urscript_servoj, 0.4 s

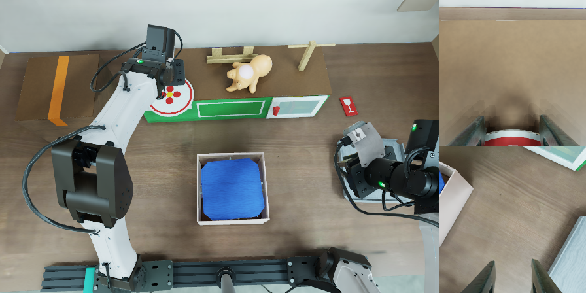R joints -17 59 62 -69 -21 -39, 228 -254 231, 45 23 -86, 45 -89 0, 23. L joints -13 120 100 -34 -8 -11, 540 157 152, 61 2 -79, 3 -100 0, 39. Camera 68 28 791, 35 -1 -94, -3 -100 0
servoj([-0.2950, 1.0300, 1.0833, -1.2113, -0.3643, -0.6876]) # right
rq_move(194) # right
servoj([-0.2329, 2.0918, 1.7504, -0.5858, -0.1418, -0.1909]) # left
rq_move(150) # left

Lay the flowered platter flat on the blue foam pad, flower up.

rq_move(192) # right
servoj([-0.2326, 2.0920, 1.7807, -0.5911, -0.1234, -0.1920]) # left
rq_move(147) # left
